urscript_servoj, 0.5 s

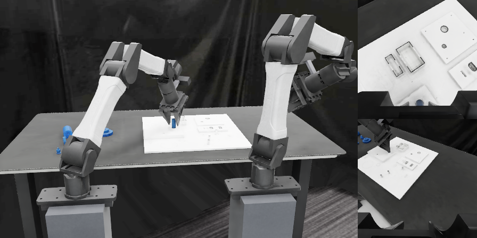R joints -59 95 77 -78 -54 -97, 239 -431 157, 67 46 -58, 57 -82 1, 48. L joints -32 136 115 -37 1 1, 470 -42 42, 44 -29 -85, -55 -84 0, 37. Camera -843 66 496, 94 -9 -32, -10 -100 0
servoj([-1.0373, 1.6538, 1.3378, -1.3541, -0.9491, -1.6979]) # right
rq_move(91) # right
servoj([-0.5545, 2.3692, 2.0044, -0.6427, 0.0185, 0.0241]) # left
rq_move(127) # left

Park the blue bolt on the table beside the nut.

rq_move(89) # right
servoj([-0.5573, 2.3692, 1.9899, -0.6314, 0.0185, 0.0241]) # left
rq_move(128) # left
